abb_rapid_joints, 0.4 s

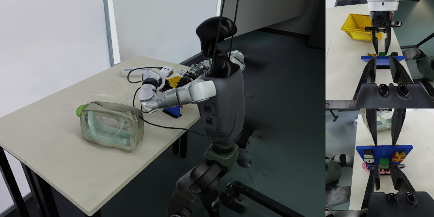R joints -45 -77 57 -9 55 -1 44, 253 -81 91, 13 85 -50, 99 -16 0, 20. L joints -72 41 -51 -5 -39 41 -55, 257 -46 133, -13 -76 -64, -99 17 0, 24. Camera -434 949 760, 51 -69 -52, -80 -60 0
T_ROB_R: MoveAbsJ [-45.5,-76.7,57.2,-8.6,55.2,-1.1,44.0], vmax, fine, tool0;
T_ROB_R: g_MoveTo 20.0;
T_ROB_L: MoveAbsJ [-72.3,41.5,-51.0,-5.3,-39.5,41.0,-55.0], vmax, fine, tool0;
T_ROB_L: g_MoveTo 24.4;

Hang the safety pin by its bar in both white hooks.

T_ROB_R: MoveAbsJ [-45.7,-75.4,57.5,-8.4,54.7,-0.6,43.2], vmax, fine, tool0;
T_ROB_R: g_MoveTo 7.9;
T_ROB_L: MoveAbsJ [-72.0,41.4,-51.4,-5.2,-39.6,41.6,-54.8], vmax, fine, tool0;
T_ROB_L: g_MoveTo 23.8;
